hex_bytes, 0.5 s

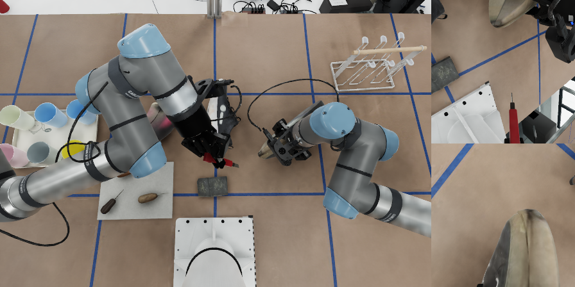R 232 764 214, -7 99 10, -58 -12 80, 65. L 11 558 111, 44 72 -53, 78 -60 -17, 11. Camera 859, 1 96 27, 100 -1 0

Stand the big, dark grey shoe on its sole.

76B8147FB9337B4C5EB70800800800800800800FFF
